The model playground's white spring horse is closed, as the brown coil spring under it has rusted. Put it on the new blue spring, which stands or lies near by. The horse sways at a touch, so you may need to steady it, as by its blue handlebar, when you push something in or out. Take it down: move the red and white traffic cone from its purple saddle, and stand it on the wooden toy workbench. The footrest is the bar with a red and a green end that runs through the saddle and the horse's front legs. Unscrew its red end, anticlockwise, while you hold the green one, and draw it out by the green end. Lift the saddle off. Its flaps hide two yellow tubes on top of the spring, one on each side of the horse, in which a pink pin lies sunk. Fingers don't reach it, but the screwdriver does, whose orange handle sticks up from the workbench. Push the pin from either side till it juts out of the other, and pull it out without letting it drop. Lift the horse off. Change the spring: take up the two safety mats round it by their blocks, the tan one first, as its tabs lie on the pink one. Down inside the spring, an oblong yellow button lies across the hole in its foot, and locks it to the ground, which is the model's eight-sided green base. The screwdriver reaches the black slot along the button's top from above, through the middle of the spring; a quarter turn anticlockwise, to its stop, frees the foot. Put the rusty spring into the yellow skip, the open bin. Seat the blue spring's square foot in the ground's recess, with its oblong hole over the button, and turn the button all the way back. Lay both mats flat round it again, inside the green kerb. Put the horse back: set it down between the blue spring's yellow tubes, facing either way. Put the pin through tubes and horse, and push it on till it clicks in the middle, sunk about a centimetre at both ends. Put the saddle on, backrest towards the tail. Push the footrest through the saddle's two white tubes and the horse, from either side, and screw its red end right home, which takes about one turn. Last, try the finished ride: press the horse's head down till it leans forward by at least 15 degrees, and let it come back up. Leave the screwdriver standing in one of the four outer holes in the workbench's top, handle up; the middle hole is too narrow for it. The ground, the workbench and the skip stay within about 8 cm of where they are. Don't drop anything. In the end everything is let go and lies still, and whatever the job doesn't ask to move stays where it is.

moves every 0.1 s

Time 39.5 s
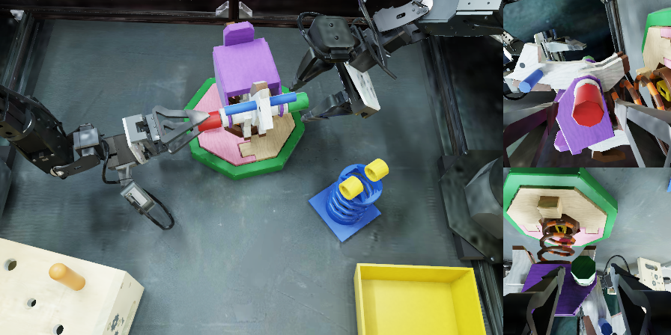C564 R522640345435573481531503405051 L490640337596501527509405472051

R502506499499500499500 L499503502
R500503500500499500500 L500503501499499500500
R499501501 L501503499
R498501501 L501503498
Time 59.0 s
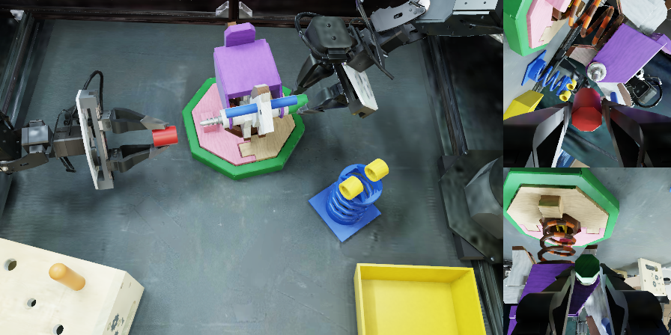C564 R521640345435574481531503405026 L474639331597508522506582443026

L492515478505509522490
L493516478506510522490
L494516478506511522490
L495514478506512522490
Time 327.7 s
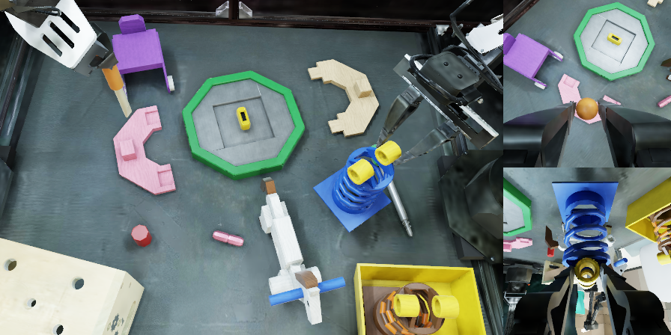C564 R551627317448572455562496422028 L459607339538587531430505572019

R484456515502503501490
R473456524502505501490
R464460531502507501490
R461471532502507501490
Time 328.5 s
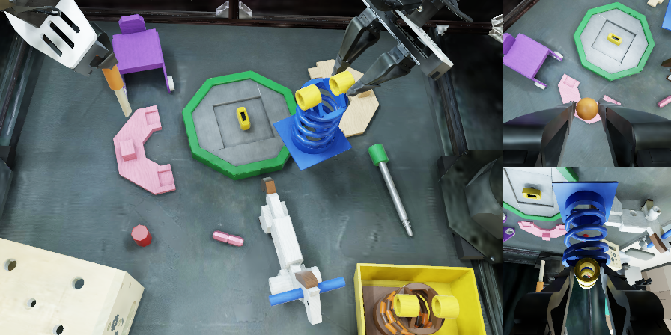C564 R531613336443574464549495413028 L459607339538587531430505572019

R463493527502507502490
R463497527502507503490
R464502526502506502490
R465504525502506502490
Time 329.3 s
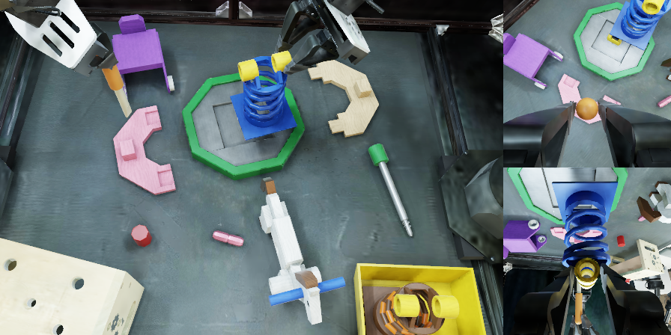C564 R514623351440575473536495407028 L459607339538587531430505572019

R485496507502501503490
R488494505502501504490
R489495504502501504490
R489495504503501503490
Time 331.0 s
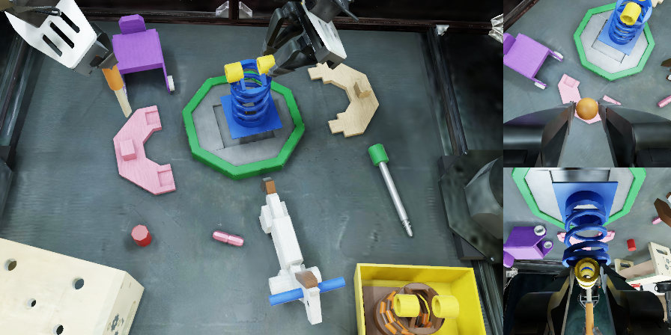C564 R509629355439575475533495406028 L459607339538587531430505572019

R495487501503500504490
R495487501503500503490
R496487500502499503490
R496487499502499503490
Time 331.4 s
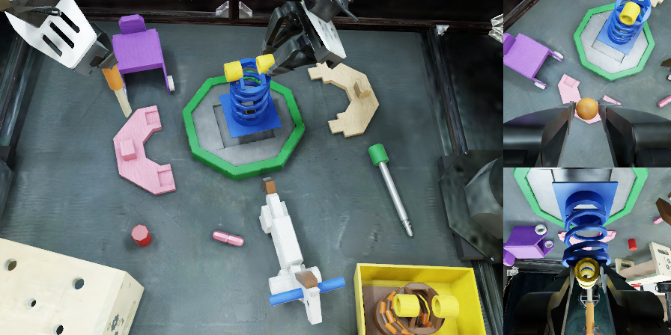C564 R509629355439575475533495406028 L459607339538587531430505572019

R495487499502500503490
R495487500502500503490
R495487500502500503490
R496487500502499503490
R496487500502499503490
R495487500502500503490
R495487500502500503490
R495486500503500503490
R495487500502500503490
R495487500502500503490
R495487500502500503490
R495487500502500503490
R497490500
R499492500501500502490
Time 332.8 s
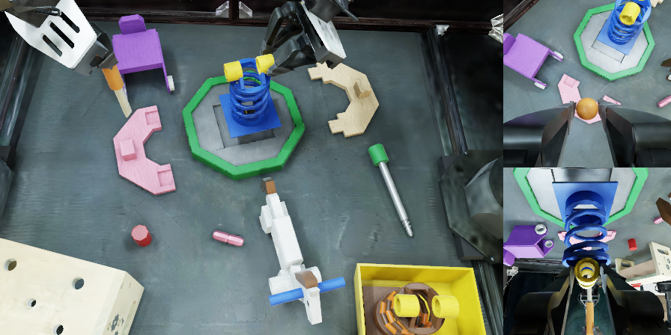C564 R509629355438575475533496406028 L459607339538587531430505572019

R501495500
R502498500500501500490
R502497500
R499497501500501502490
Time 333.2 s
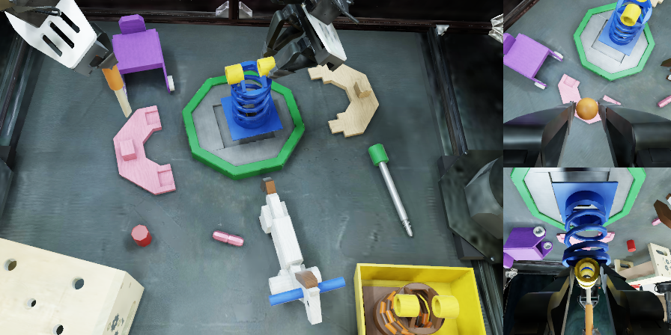C564 R509630355439575474533494406028 L459607339538587531430505572019

R497499501500501504490
R496498502500501505490
R496498502500501504490
R496498503500501504490
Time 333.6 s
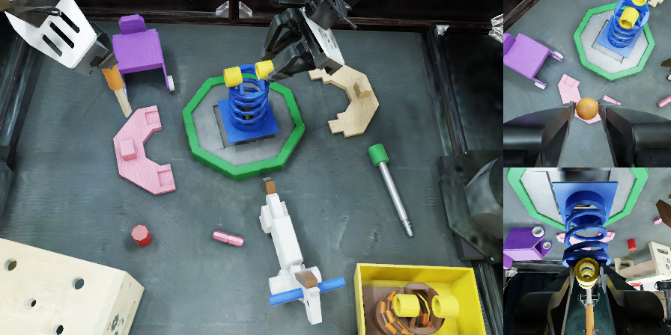C564 R508632355437573473533494406028 L459607339538587531430505572019

R497498502500501503490
R498495502501501503490
R498493502
R496491502502500503490
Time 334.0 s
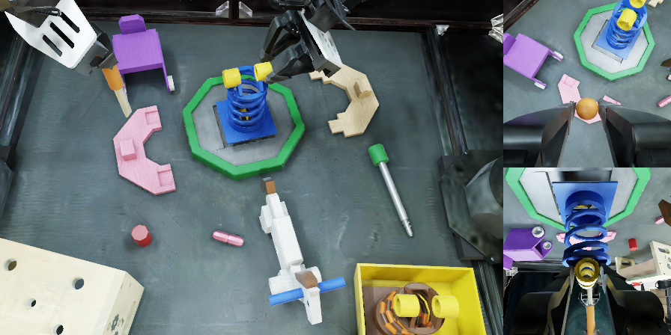C564 R508633355436572473532494406028 L459607339538587531430505572019

R494488502502500503490
R494488502502500503490
R494488502502500503490
R495488503503500502490
R495488503503500502490
R495488502502500503490
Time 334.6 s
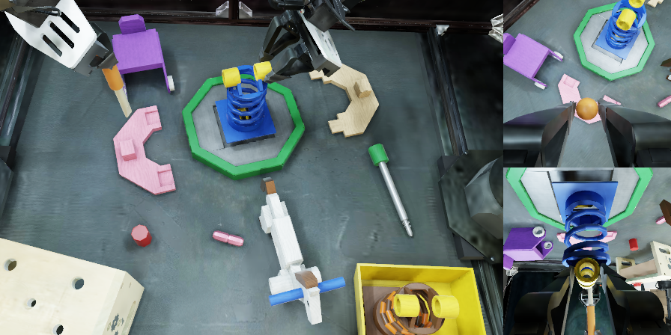C564 R508633355436572474532494406028 L459607339538587531430505572019

R495488502502500503490
R495489502502500503490
R495488502502500503490
R496488502502500503490
R496488502502500502490
R496488502502500502490
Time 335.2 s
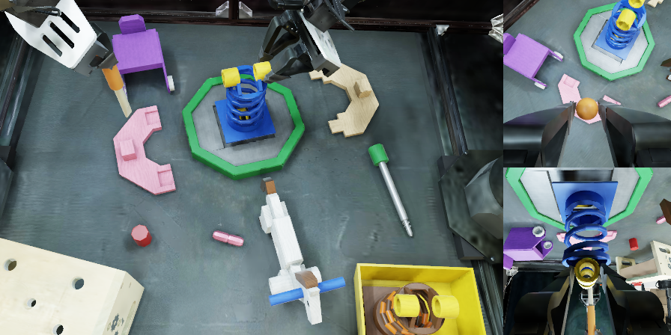C564 R508633355436572473532494406028 L459607339538587531430505572019

R496488502502500503490
R495488502502500503490
R496489502502500503490
R496489502502500502490
R496489502502500502490
R496488502502500503490
R496489502502500503490
R496489502502500502490
R496488501502500502490
R496488502503500503490
R496488502503500503490
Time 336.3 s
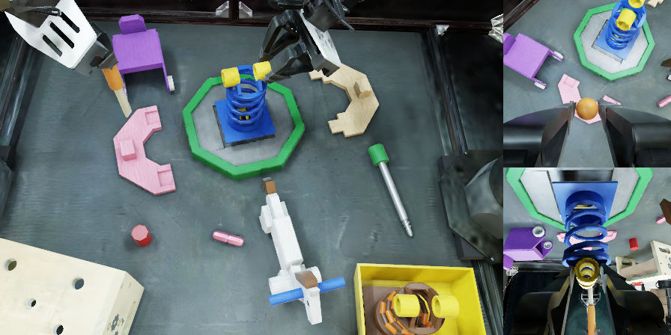C564 R508633355436572474532494406028 L459607339538587531430505572019

R496489501502500502490
R496489501502500502490
R496488501502500503490
R496488501502500503490
R498491500
R500493500501500501490
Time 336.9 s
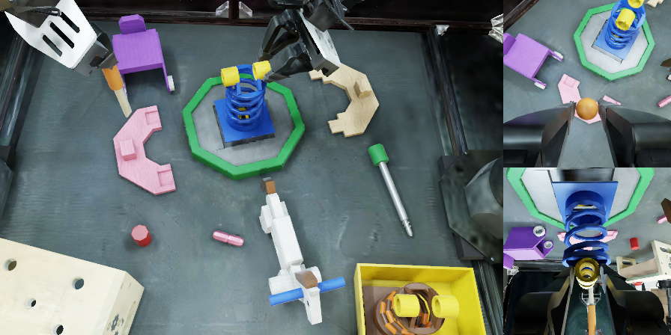C564 R508633355435572474532494405028 L459607339538587531430505572019

R501495500
R502498499500500500490
R501498500
R500500501501500501490
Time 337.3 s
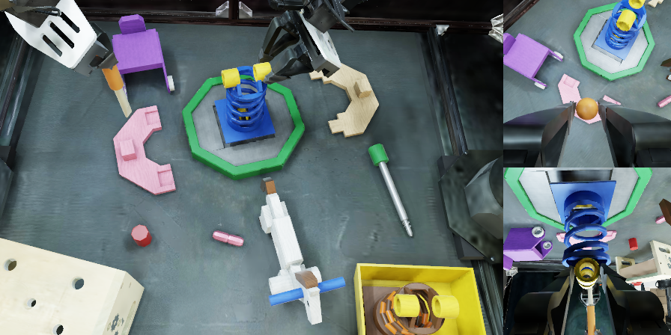C564 R508634355436572473532494406028 L459607339538587531430505572019

R500502501
R500500500500500500490
R500500500
R501499500
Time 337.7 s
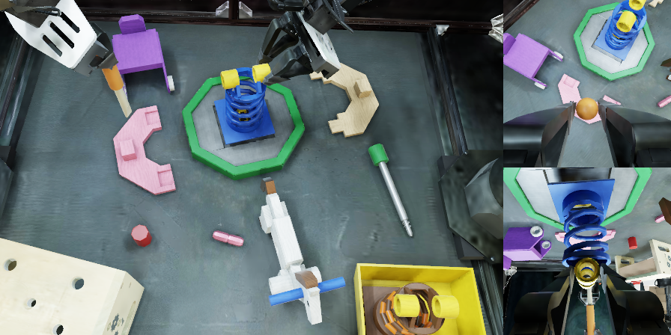C564 R507634355435571472533493406028 L459607339538587531430505572019

R501498501
R501496501
R501496501
R501495502
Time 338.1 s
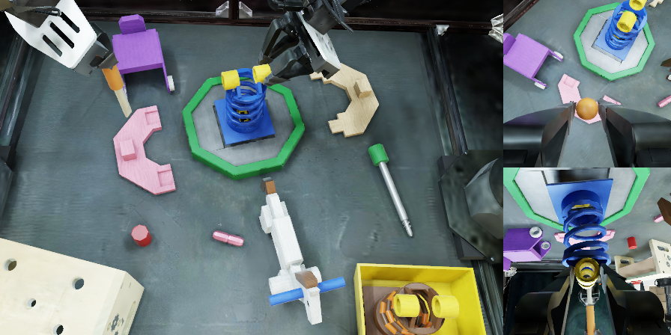C564 R508634354435571472532492406028 L459607339538587531430505572019

R501494502
R501492502
R500491502
R500491502
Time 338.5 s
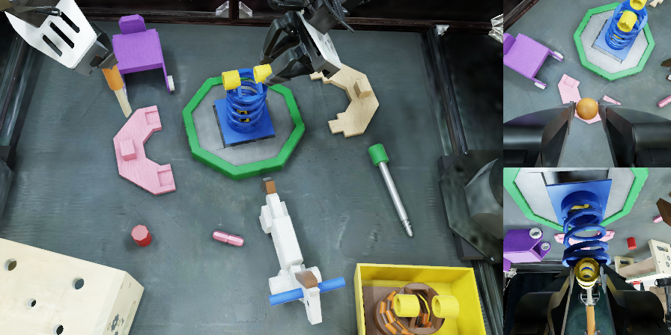C564 R508634354436571472532492406028 L459607339538587531430505572019

R500492502
R500492502
R500487501
R500482501502499502490
R499479501502499502490
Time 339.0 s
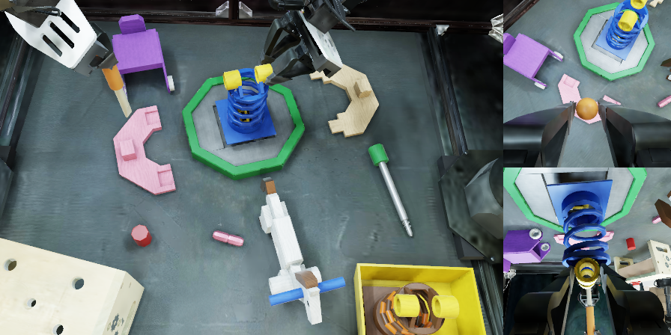C564 R508634354436572471533491406028 L459607339538587531430505572019

R498476501502500502490
R498479501503500503490
R497482503504500503490
R497483503504500504490
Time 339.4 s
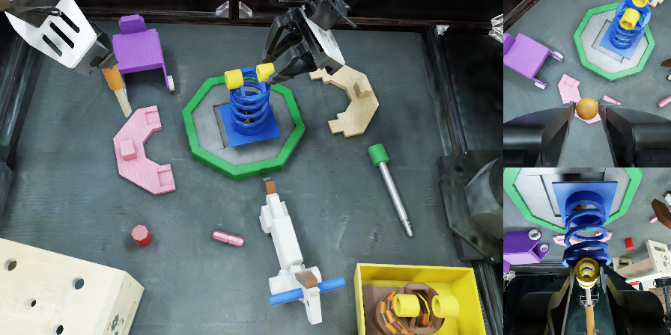C564 R509633354438572470533490406028 L459607339538587531430505572019

R497483503504500504490
R496482502503501504490
R496482501503500504490
R497482502503500504490
R497482502503500504490
R496482501503500504490
R496482501503500504490
R497482502503500504490
R497482502503500504490
R497482502503500504490
R496482501503500504490
R496482501503500504490
R496482501503500504490
R497482502503500504490
R497482502503500504490
R497482502503500504490
R496482501503500504490
R496482501503500504490
R497482502503500504490
R497482502503500504490
R496482501503500504490
R496482501503500504490
R497482502503500504490
R497482502503500504490
R498485500502500503490
R499487499502500502490
R499490497
R501492497501500501490
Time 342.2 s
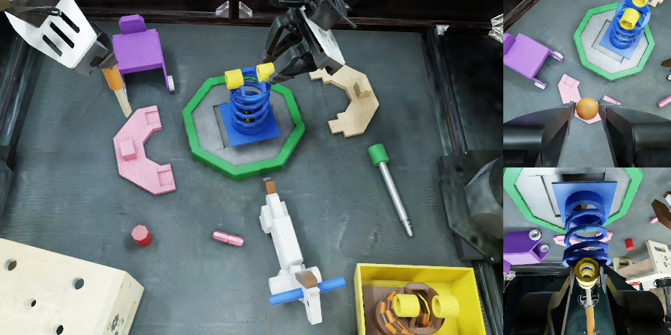C564 R509633354438573471532490406028 L459607339538587531430505572019

R501493496
R499492498502500502490
R497492500504500503490
R495492503505500504490
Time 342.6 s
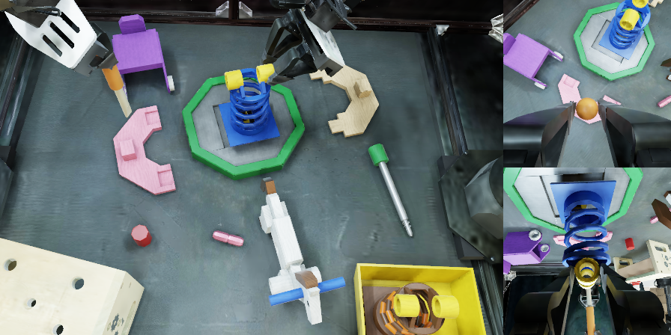C564 R509633354437572471532491406028 L459607339538587531430505572019

R495492503505500505490
R496492502504500504490
R497491500503500503490
R498491503503500502490
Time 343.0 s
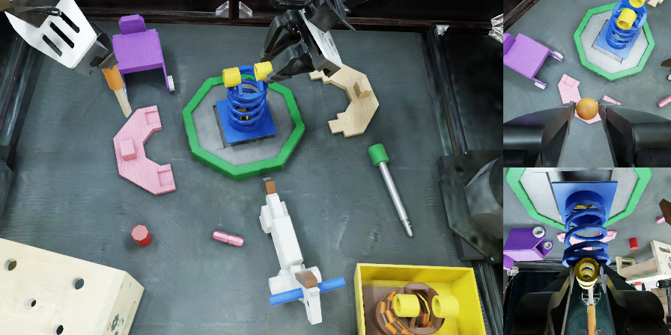C564 R508633355435572474532494405028 L459607339538587531430505572019

R497490504503500502490
R497490505504500502490
R497490505504500502490
R497490504504499502490
R497491504503499502490
R497490504503499502490
R496490503503500502490
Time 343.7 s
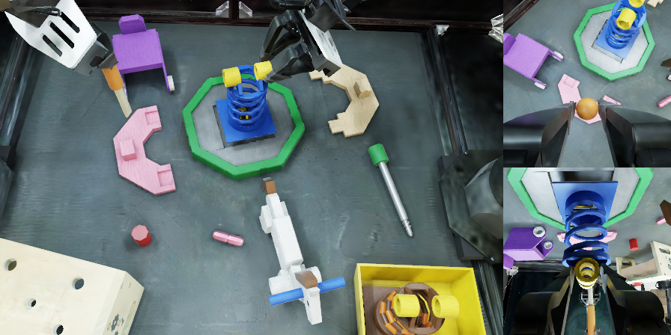C564 R508633355436572474532495406028 L459607339538587531430505572019

R497490503503500502490
R497489504503500502490
R497490503503500502490
R497490503503500502490
R497490503503500502490
R497490503503500502490
R497490503503500502490
R497490503502500502490
R497490504502500502490
R497491502
R497490502
R497490502
R496490502
R497491502
R497491502
R497491502
R497491501
R497491502
R497491501
R497491502
R496491502501500503490
R494491501501501503490
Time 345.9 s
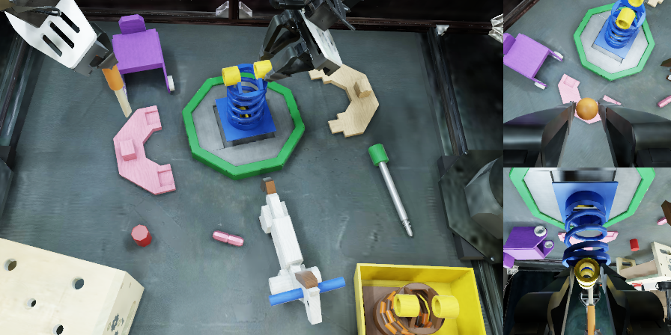C564 R508633356435572474533496406028 L459607339538587531430505572019

R494491500501501503490
R495492501
R497492500
R497493500
R498494499
R500495499501499501490
R500495499
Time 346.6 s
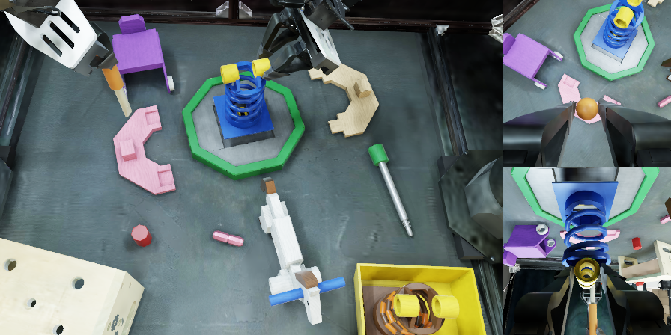C564 R507633356435571475532496405028 L459607339538587531430505572019

R500495499
R499494499
R499494499
R499494499
R499494499
R499494499
R499494500
R499494499
R499494500
R499494500
R499494500
R499494500
R499494500
R499494500
R499495500
R499495500
